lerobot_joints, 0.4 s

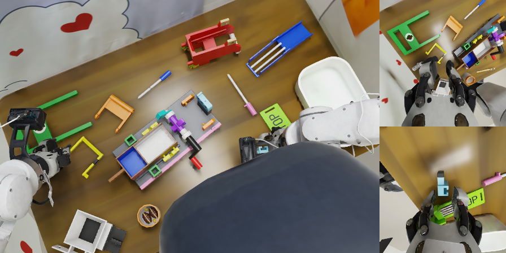R joints 16 -20 -58 -127 -37 1 37, 227 -234 41, 10 25 -96, 94 -34 1, 42. L joints 22 -17 -15 -116 1 15 -50, 418 244 201, 37 -30 -88, -41 -90 14, 19. Camera 179 25 1030, 20 -9 -98, -42 -91 0
{"right_j1.pos": 15.5, "right_j2.pos": -19.7, "right_j3.pos": -57.9, "right_j4.pos": -127.2, "right_j5.pos": -36.6, "right_j6.pos": 0.6, "right_j7.pos": 36.8, "right_grip.pos": 35, "left_j1.pos": 21.7, "left_j2.pos": -17.2, "left_j3.pos": -15.4, "left_j4.pos": -115.6, "left_j5.pos": 1.5, "left_j6.pos": 14.9, "left_j7.pos": -49.8, "left_grip.pos": 15}

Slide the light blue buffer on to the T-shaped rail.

{"right_j1.pos": 12.1, "right_j2.pos": -23.5, "right_j3.pos": -57.2, "right_j4.pos": -125.3, "right_j5.pos": -36.4, "right_j6.pos": 3.7, "right_j7.pos": 35.1, "right_grip.pos": 35, "left_j1.pos": 21.7, "left_j2.pos": -17.2, "left_j3.pos": -15.4, "left_j4.pos": -115.6, "left_j5.pos": 1.5, "left_j6.pos": 14.9, "left_j7.pos": -49.8, "left_grip.pos": 15}
